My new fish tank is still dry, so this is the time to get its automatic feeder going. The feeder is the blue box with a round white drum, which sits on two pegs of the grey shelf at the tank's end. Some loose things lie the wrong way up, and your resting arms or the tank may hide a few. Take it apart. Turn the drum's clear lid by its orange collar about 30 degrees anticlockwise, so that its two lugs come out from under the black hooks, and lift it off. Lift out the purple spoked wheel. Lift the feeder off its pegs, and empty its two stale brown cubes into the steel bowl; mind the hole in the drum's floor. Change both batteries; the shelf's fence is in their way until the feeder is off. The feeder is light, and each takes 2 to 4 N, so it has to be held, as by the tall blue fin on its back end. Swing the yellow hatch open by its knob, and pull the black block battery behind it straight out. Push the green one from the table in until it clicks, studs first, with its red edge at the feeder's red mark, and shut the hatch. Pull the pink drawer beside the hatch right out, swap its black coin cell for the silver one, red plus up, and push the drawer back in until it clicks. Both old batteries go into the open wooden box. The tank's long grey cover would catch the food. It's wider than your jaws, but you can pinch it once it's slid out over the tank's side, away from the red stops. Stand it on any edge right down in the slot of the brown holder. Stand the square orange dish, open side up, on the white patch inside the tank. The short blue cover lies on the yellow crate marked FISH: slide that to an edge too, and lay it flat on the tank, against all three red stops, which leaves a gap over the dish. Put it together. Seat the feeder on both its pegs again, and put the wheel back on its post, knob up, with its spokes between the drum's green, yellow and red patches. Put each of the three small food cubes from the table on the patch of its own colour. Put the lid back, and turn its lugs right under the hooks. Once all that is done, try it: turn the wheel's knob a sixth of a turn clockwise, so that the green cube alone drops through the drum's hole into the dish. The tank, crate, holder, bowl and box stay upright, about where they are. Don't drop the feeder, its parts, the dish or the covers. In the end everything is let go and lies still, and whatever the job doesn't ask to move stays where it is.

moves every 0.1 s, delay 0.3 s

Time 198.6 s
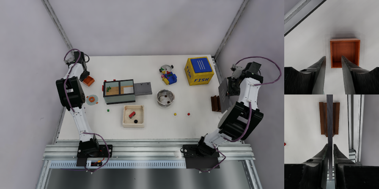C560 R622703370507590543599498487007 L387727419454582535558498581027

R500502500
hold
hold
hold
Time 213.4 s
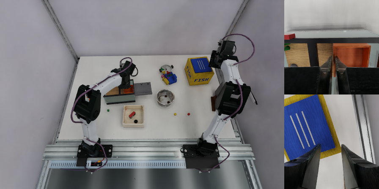C560 R612700425516570570597501477037 L465722395486585550599511509002

hold
hold
hold
L501501500500500500514
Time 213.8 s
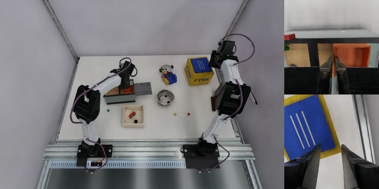C560 R612699425516570570597501477037 L465722395487586550599509509002

L500500500500499500509
L500500500500499500507
L498498500
L498498500
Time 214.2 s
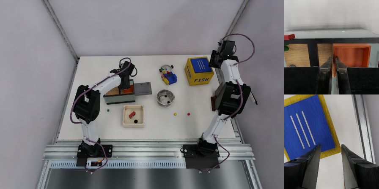C560 R612699425516570570597501477037 L465722395489586550599508509012

L498499500
L499498500
L498495499
L497492497498500502500
L497486496
L498479496
L499470497
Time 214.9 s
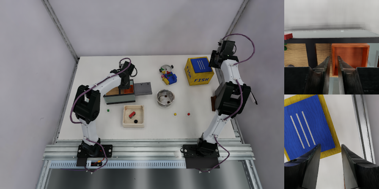C560 R612699425516570570597501477037 L465723395488586550599508510011

L500463498500500501500
L502458500
L503456500
L502463499501500500500
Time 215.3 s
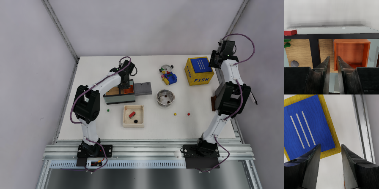C560 R612699425516570570597501477037 L465719394487587547599509509011

L502470497
L501478496501500501500
L502481498
L502485499
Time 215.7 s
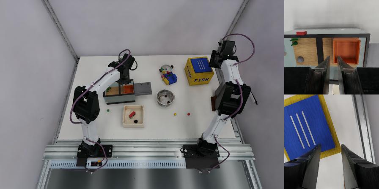C560 R612699425516570570597501477037 L466709396488586549599508510011

L502487500
L501489500
L501491500
L501491500
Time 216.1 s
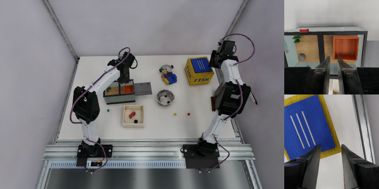C560 R612699425516570570597501477037 L466706395488587548599508510011

L502491500
L502492501
L501493500
L499496500
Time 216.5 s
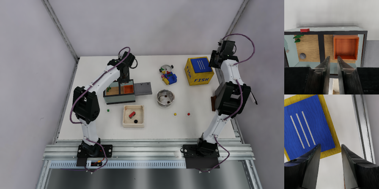C560 R612699425516570570597501477037 L466705395488587548599509510011

L499498500
L499498500
L500498500
L500498500
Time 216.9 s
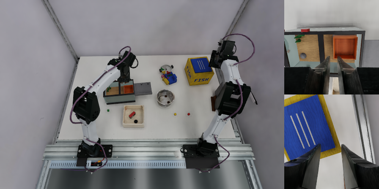C560 R612699425516570570597501477037 L466704395487586549599509510011

L500498500
L500498500
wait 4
R502503508499500500488
R504505517498500500488
R507506528498500499474
R509511535498500499482
R507521527496500500488
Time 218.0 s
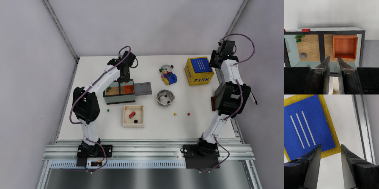C560 R612699425516570570597501477031 L466704395487586550599509510011

R505527520495500500500
R504525515496500500500
R504520516
R504517514
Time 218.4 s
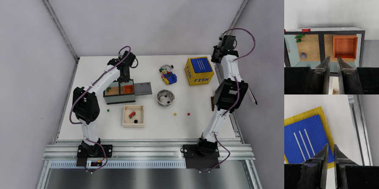C560 R614697434516568571597501477009 L466704395487586550599509510011

R503518511499500499491
R502520508498500499491
R501522507
R501525506
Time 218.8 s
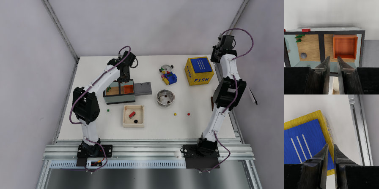C560 R615700437516569571597501477003 L466704395487586550599509510011

R501528505
R501527505
R501521506
R501514507
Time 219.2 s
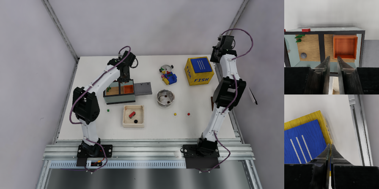C560 R615701437516569571597500478000 L466704395487586550599509510011

R501513507
R501514506
R501514506
R501514506
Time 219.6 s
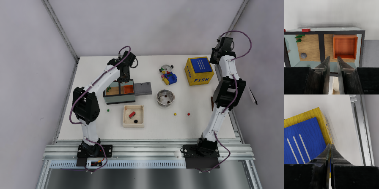C560 R615704437516570570597500478000 L466704395487586550599509510011

R500514504
R499510502
R498504500
R499498500
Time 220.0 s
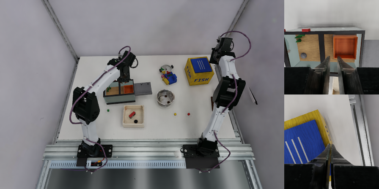C560 R616706438517569570597500477000 L466704395487586550599509510011

R500496500
R500496500
R500496500
R500496500
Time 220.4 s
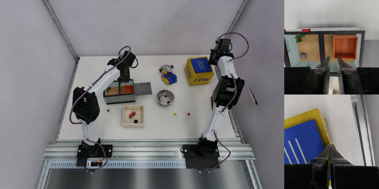C560 R615708438517570569597499477000 L466704395487586550599509510011

R500496500
R500497500
R500497500
R500497500
R495497500
R490497499
R485497499
R481498498
R480497496
R478497495
R476497494500501503500
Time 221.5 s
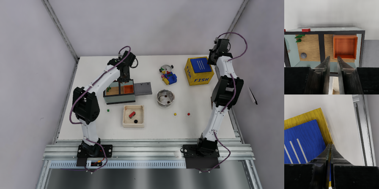C560 R613709439517570569598498478000 L466703395487586550599509510011

R475497495500501503500
R476498494500501504500
R477498493500501504500
R480498493500501504500
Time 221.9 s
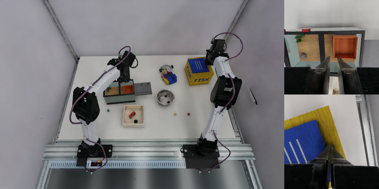C560 R609709438519570569597496478000 L466703395487586550599509510011

R482498493500501504500
R486498494500501504500
R489498494500501504500
R491498495499500504500
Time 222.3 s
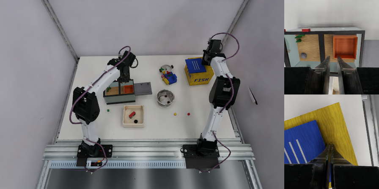C560 R605709438519569569597496478000 L466703395487586550599509510011

R492498495499500504500
R494494493498500504514
R497489491497500504506
R498482491497500504511
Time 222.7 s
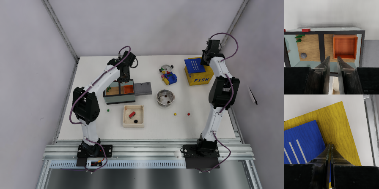C560 R603709438519569569597496477000 L466703395487586550599509510011

R499475493498500504500
R501470496500500503521
R502470497501501502516
R502477497500501502519
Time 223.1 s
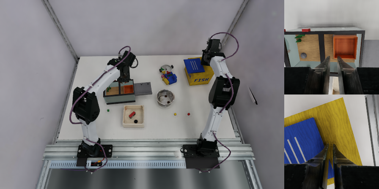C560 R603707436518572567597497478011 L466703395487586550599509510011

R502481496500501502510
R503484498501501502511
R503488498501501502506
R503491499
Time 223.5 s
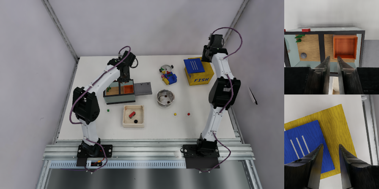C560 R603700437518571569598497478031 L466703395487586550599509510011

R503492499
R503492500
R503494499
R503494499
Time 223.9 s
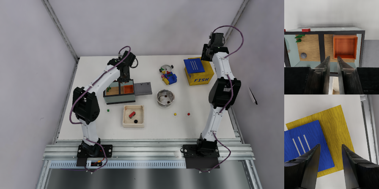C560 R603698437517571569598497478039 L466703395487586550599509510011

R503494500
R502494500
R502495500
R502498499
R503500499
